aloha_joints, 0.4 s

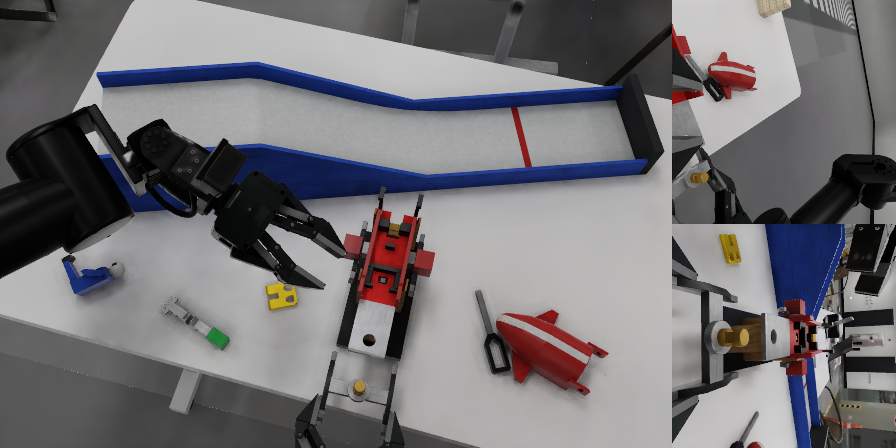R joints 147 -164 -67 -84 -41 -32 -86, 305 38 49, 96 12 -26, 12 -99 -2, 80. L joints -43 50 -64 -78 37 -22 -66, 415 115 181, -16 -92 -37, -96 23 -15, 35. Camera 151 7 853, 42 15 -90, 33 -94 0
[-0.754, 0.881, -1.120, -1.363, 0.642, -0.391, -1.144, 0.33, 2.565, -2.867, -1.167, -1.464, -0.710, -0.558, -1.506, 0.75]

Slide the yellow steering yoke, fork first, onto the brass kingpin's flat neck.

[-0.842, 0.854, -1.138, -1.291, 0.195, -0.682, -1.091, 0.39, 2.643, -2.876, -1.325, -1.380, -0.693, -0.494, -1.384, 0.37]
